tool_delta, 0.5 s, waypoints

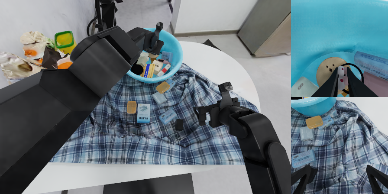R 237 443 214, -19 71 68, 96 0 27, 99. L 59 485 569, 33 81 48, 85 -3 -53, 15. Base. Camera 569, 0 87 50, 100 0 0

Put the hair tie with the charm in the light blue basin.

R500500500 L505504499501500504497 B500500500
